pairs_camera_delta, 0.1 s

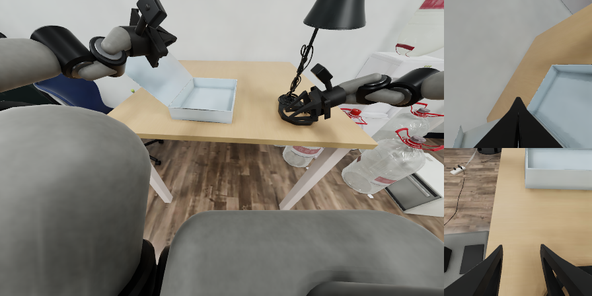R 229 -117 438, -86 29 41, 8 -72 69, 44. L -144 -318 385, 60 -54 59, 48 83 28, 0. Base. Camera 302, 0 -69 -72

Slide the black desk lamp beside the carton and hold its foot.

R: position x=+20 y=+5 z=+2 rotation rx=-0.2 ry=-0.9 rz=-3.7 grip=+1 | L: position x=+21 y=+0 z=+3 rotation rx=-2.3 ry=+4.3 rz=-1.1 | base forward=+0 left=+0 turn_left=+0.0
